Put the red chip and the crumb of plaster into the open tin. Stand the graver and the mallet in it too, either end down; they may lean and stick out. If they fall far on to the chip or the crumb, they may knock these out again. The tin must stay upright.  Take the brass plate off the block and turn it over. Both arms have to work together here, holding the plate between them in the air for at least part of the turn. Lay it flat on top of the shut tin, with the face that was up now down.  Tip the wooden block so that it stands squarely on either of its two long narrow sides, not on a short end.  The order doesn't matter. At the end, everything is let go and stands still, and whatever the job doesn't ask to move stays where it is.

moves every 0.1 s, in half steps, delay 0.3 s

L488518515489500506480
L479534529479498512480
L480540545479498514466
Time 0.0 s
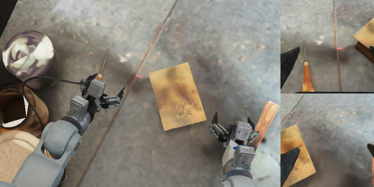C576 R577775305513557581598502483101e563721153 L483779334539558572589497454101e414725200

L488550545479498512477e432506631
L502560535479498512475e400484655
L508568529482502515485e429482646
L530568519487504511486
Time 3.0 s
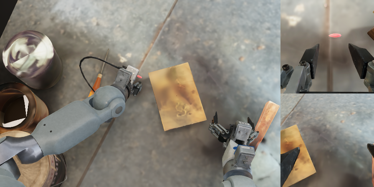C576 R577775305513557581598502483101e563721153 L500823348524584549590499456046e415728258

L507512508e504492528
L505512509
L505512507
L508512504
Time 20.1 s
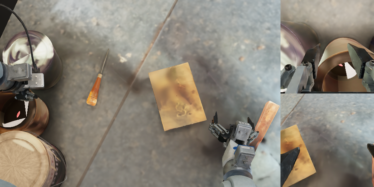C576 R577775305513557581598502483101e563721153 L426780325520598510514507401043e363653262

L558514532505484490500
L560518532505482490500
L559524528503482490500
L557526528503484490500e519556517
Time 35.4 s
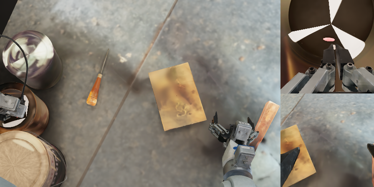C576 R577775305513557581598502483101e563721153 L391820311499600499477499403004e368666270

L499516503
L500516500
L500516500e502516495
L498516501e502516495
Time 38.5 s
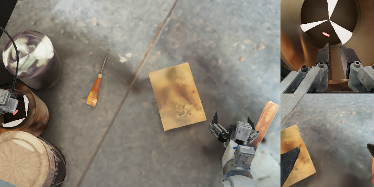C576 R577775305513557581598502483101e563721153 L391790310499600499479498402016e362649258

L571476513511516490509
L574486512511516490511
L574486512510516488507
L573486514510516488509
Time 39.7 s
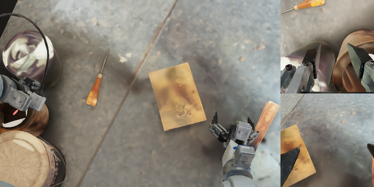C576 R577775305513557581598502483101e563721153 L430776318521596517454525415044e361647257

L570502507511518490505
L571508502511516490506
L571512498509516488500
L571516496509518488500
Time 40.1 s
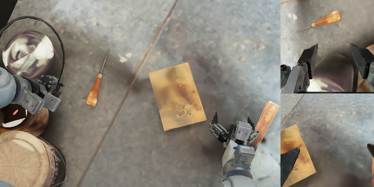C576 R577775305513557581598502483101e563721153 L444775322531592522447536424052e363651260

L566520500511516490500
L563524497509516490500
L564528494509516490500e514552514
L563530497509516490500e515556512
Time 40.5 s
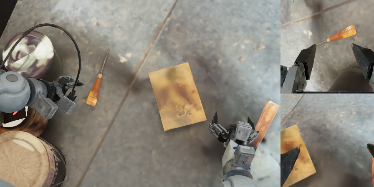C576 R577775305513557581598502483101e563721153 L459778323542587526442547434055e365658265

L562530495509514488500
L559532498511514490500
L558536496509516490500
L557540492507516491500
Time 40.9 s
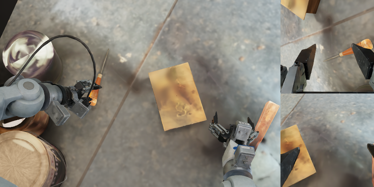C576 R577775305513557581598502483101e563721153 L473783322551582527439557444055e368668269

L554538496510514492500
L555540493510514492500
L557540492509516490500
L556540495509516490500
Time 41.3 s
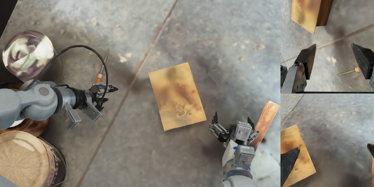C576 R577775305513557581598502483101e563721153 L486789322560575527438565456055e373678273

L554540496510514492500
L556540495510514492500
L553538494507514491500
L528528496505508496500e523534498
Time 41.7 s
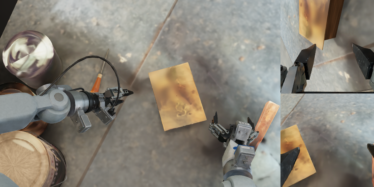C576 R577775305513557581598502483101e563721153 L499796322568568526439573468055e379688276

L521524499504506499500e518528496
L529520498505508496500
L531518497506508494500
L520518497503506497500
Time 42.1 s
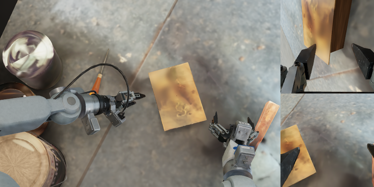C576 R577775305513557581598502483101e563721153 L507801321573564524441577476055e385696277

L509516495
L509510497502504499500
L512508498504506499500
L514510497503506497500
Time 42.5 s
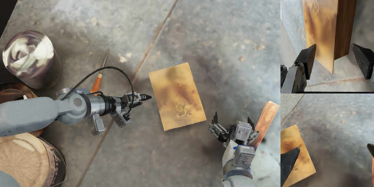C576 R577775305513557581598502483101e563721153 L512804321576561523442579480055e389700277

L513508500
L510510499502504499500
L512508498
L506506498
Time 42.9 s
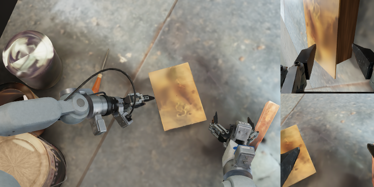C576 R577775305513557581598502483101e563721153 L515805321578559522444581483055e391702278

hold
hold
hold
hold
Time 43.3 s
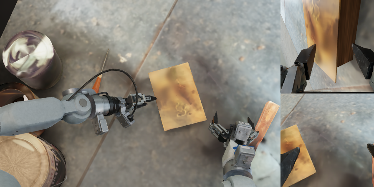C576 R577775305513557581598502483101e563721153 L516806321578558521444581484055e393703278

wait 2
L511508502
L525516506
L541524507502502499489
L546530509502500499489
Re519494500 L538528510500500500491
Re523494500 L527522511
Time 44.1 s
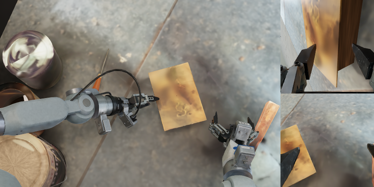C576 R577775305513557581598502483101e564721153 L521809321579558521444581485053e397706279

L512514510501500502460
L505506502500500500460
L500502500500500500467
L500500500500498500480
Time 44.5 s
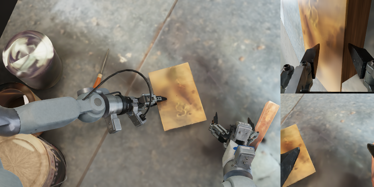C576 R577775304513557581598502482101e566721153 L527813323579558521444581485033e403710280

L500500500500498500480
L500500500500500500480
L502484499
L503468501
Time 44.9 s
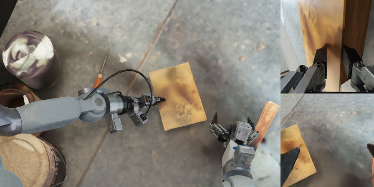C576 R577775304513557581598502483101e566721153 L527813323579558521444581485021e403710281

L507452502
L512444504499500498482
R492496496502498495500e521490494 L517438505501500497485
R487490492502494489500e526484489 L519436506501500497487
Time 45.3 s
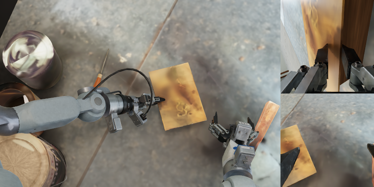C576 R577775304513557581598502483101e567720153 L527809323578559521443581485016e401708281

R469486484504490482486 L522436507501500497490
R460482476508488474486 L524434506501500497493
R448482472507484472479 L515428505502498499495
R447480470506484470487 L506420504
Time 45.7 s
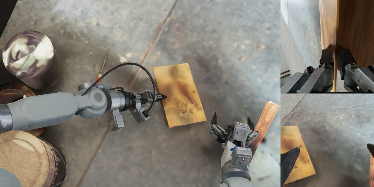C576 R576772304515553583599494485098e570718151 L530798323578559520443581485005e397704282

R446480475508484469483 L511408507501504497500
R443486476508484469488 L523394511501508496500e483474506
R464496483504490482492 L527416511502506493498e491486503
R462500484503490484490 L528420513502508495498
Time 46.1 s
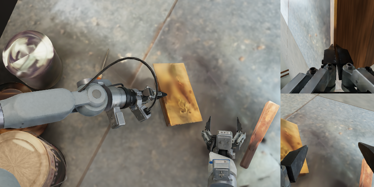C576 R566767299518544588596472495076e572714147 L528789323576562520440578484003e394700283

R458492483507488472491 L526418512500514500498
R462502484502490482494 L527426516503510497498
R460508484502490482492 L528430520504506494498
R454500489507488472493 L520444510502508499498
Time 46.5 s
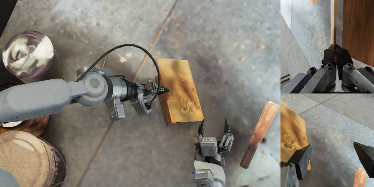C576 R558763297517535592589455500062e574712145 L530777323575565513436576487003e393696285

R436508489506486470490 L520450508503506497498
R447508495505488473494 L521458512504502492498
R461508497504490482500 L514474503502500493498
R470506498503492484495 L513478502
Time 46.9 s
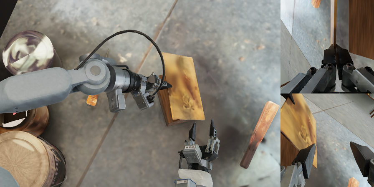C576 R549763295515528595580440505053e574712146 L532770326575566510435576491003e393694288

R472504499503494486495 L514478503
R476504498504494488500 L515478501
R480504499503496490500 L511480502
R485504499501496491500 L508486504
